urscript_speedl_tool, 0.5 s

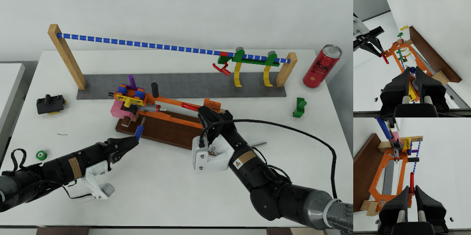R 57 503 299, -50 11 86, -3 -99 11, 13. L -117 575 261, 78 33 53, -49 85 19, 13. Camera 705, -1 87 50, 100 1 0

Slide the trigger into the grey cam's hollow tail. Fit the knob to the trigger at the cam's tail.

speedl(in_tool([0.025, -0.079, 0.039, 0.15, 0.18, -0.33]), a=5) # right
rq_move(255) # right
speedl(in_tool([0.000, 0.000, 0.000, 0.00, 0.00, 0.00]), a=5) # left
rq_move(255) # left
